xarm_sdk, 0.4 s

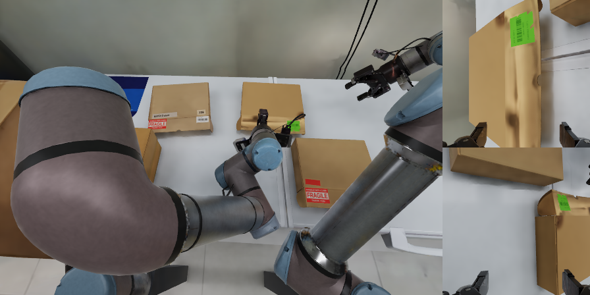R 695 -470 149, 3 59 -81, 6 81 59, 88. L 547 -106 104, 76 -5 -64, -64 5 -77, 88. Camera 75 2 750, 50 5 -87, 6 -100 -2
right.set_servo_cartesian([694.5, -470.4, 148.5, 144.1, -0.7, 176.1])
right.set_gripper_position(850)
left.set_servo_cartesian([547.0, -106.3, 103.6, -130.1, 0.4, -93.7])
left.set_gripper_position(850)

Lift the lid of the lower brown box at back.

right.set_servo_cartesian([699.1, -470.6, 149.7, 143.7, 0.1, 177.4])
left.set_servo_cartesian([548.8, -104.2, 103.5, -129.7, 0.1, -92.6])
